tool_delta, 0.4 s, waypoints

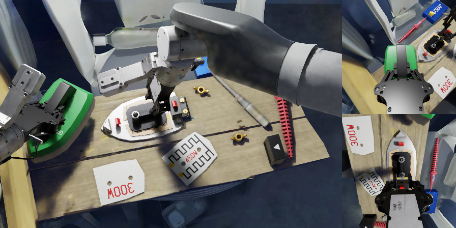R -40 970 362, -26 96 -7, -26 0 97, 28. L -243 928 332, 33 71 62, 89 0 -46, 22. Camera 1119, 0 95 33, 100 0 0

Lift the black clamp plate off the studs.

R504500557500499500500 L500500500500500500478
